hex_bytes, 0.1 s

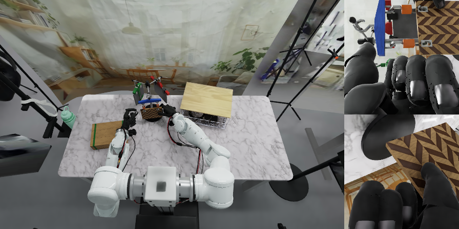R -106 1143 727, -97 24 7, -9 -9 -99, 7, tips 9 -133 189, 20 -140 179, 11 -119 113, 15 -111 103, 21 -115 96. L -239 1014 643, 75 -31 58, -37 53 76, 35, tips -32 135 201, -24 168 202, -11 118 119, -7 115 105, 2 117 92. Camera 1289, -1 85 52, 100 1 0

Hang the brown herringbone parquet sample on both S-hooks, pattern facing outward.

8097FE802800800800FFF800800800800800800800800800800800800800800800800800800800800800968800800800800800800800800800800800800800800800
